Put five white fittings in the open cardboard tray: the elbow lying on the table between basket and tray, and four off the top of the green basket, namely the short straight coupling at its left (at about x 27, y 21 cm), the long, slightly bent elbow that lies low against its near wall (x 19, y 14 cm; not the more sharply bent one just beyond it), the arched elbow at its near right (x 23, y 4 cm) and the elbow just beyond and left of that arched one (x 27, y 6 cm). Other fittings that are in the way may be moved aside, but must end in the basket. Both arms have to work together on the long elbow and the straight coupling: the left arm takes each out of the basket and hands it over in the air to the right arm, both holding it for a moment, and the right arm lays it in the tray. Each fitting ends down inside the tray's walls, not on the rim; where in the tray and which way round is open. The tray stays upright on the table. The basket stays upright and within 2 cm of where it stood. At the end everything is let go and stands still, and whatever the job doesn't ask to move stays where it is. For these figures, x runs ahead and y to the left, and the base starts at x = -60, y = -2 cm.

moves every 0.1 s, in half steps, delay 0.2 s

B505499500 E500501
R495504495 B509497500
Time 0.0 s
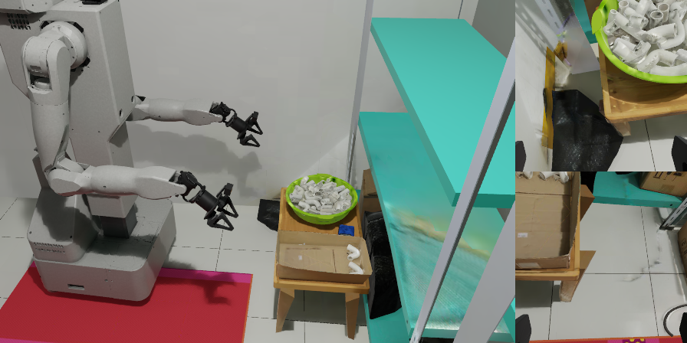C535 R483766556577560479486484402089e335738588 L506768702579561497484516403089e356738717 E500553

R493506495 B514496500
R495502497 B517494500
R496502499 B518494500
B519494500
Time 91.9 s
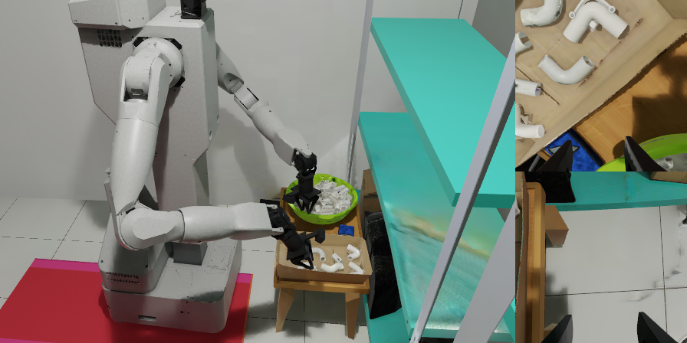C535 R548784523557582492486499401039e419713489 L550790601506599488435512575032e489720697 E500553

hold
hold
hold
hold
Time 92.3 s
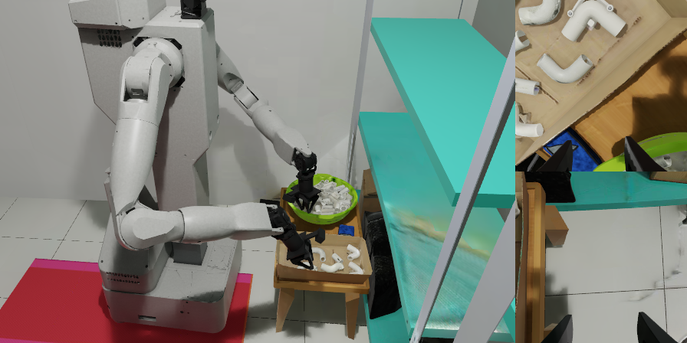C535 R548784523557582492486499401039e419713489 L550790601505599488435512575032e489720698 E500553

hold
hold
hold
hold
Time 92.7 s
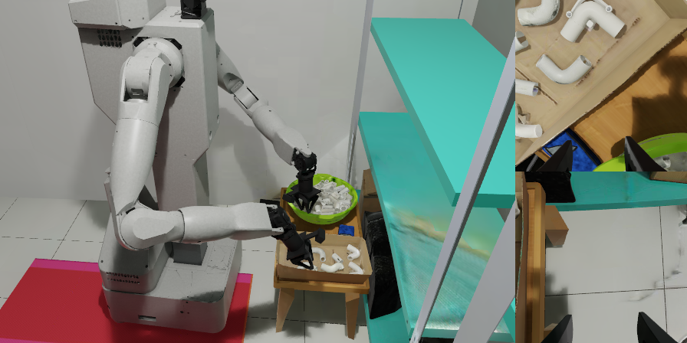C535 R548784523557582492486499401039e419713489 L550790601505599488435512575032e489720698 E500553

hold
hold
hold
hold
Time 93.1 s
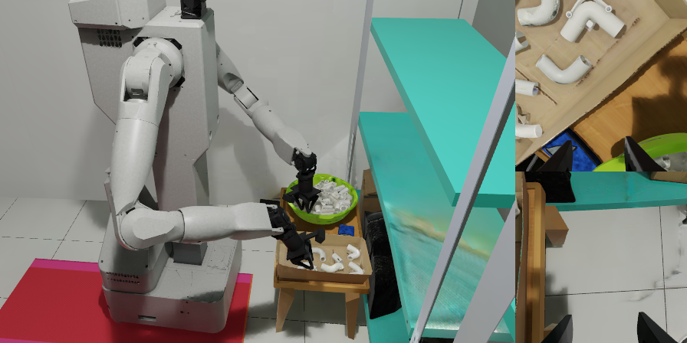C535 R548784523557582492486499401039e419713489 L550790601505599488435512575032e489720698 E500553

done
